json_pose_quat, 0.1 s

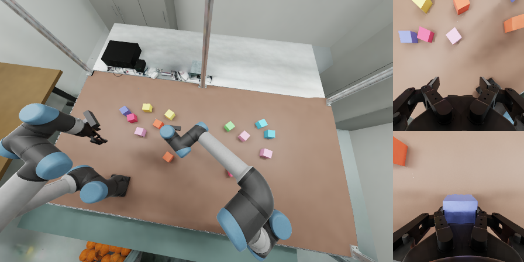R 385 146 101, 0 1 -100, 4 -100 -1, 51. L 321 534 320, -3 3 -100, -67 -74 0, 85. Camera 250 -34 959, 27 4 -96, 15 -99 0
{"right": {"position": [0.385, 0.146, 0.101], "rotation": [0.005, -1.000, -0.019, -0.002], "gripper": 0.051}, "left": {"position": [0.321, 0.534, 0.320], "rotation": [0.007, -0.933, 0.359, 0.017], "gripper": 0.085}}

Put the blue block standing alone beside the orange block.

{"right": {"position": [0.375, 0.157, 0.095], "rotation": [-0.001, -1.000, -0.010, 0.002], "gripper": 0.011}}
